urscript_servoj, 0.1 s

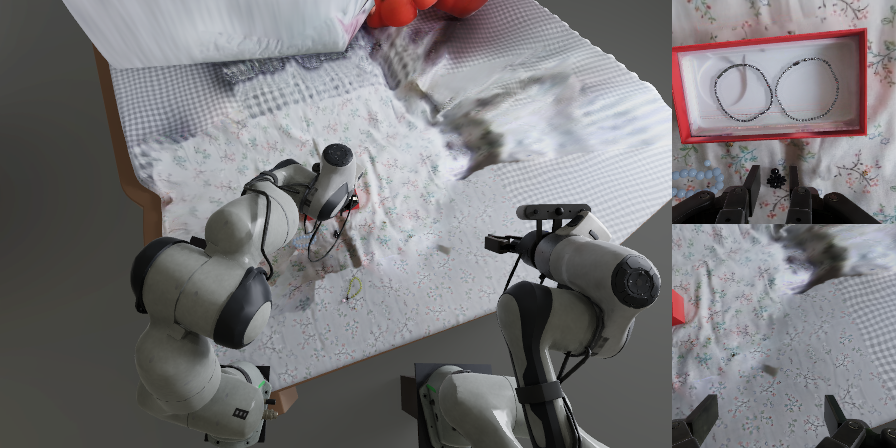R joints -5 -65 -5 -162 -1 125 -10, 346 -352 393, 47 0 -88, 4 -100 2, 88. L joints -14 20 -14 -121 6 140 -42, 514 39 104, 0 -2 -100, 18 -98 2, 27. Camera 75 49 1190, 35 -1 -94, 2 -100 2
servoj([-0.0874, -1.1264, -0.0931, -2.8328, -0.0190, 2.1757, -0.1819]) # right
rq_move(0) # right
servoj([-0.2361, 0.3460, -0.2481, -2.1110, 0.1016, 2.4423, -0.7366]) # left
rq_move(176) # left

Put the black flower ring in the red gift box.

servoj([-0.2264, 0.3261, -0.2715, -2.1851, 0.1198, 2.4994, -0.6292]) # left
rq_move(175) # left
